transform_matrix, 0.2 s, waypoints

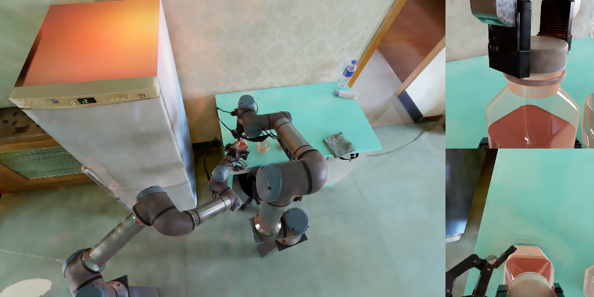R 528 -406 166, 0 0 -100, 2 -100 0, 40. L 529 -407 72, 62 -67 -41, -74 -68 0, 68. Camera -138 -43 1331, 47 -17 -86, -35 -94 0
right matrix: 1.000 0.020 0.000 0.528 0.020 -1.000 0.002 -0.406 0.000 -0.002 -1.000 0.166; gripper: 0.040
left matrix: 0.276 -0.737 0.617 0.529 -0.300 -0.676 -0.673 -0.407 0.913 0.001 -0.408 0.072; gripper: 0.068

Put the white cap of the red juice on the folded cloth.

right matrix: 0.866 0.499 0.000 0.528 0.499 -0.866 0.001 -0.406 0.000 -0.001 -1.000 0.167; gripper: 0.000
left matrix: 0.278 -0.738 0.615 0.529 -0.305 -0.675 -0.672 -0.407 0.911 -0.001 -0.412 0.071; gripper: 0.029
